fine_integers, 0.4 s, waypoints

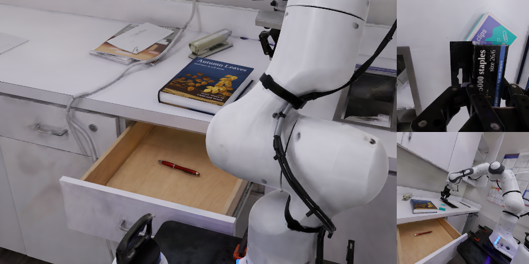R 663 136 117, 2 2 -100, 5 100 2, 35. Camera -622 -76 736, 79 28 -54, 33 -94 0
66252,13585,11690,844,31243,360,3452

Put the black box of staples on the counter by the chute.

71488,8300,10481,349,31424,-69,17
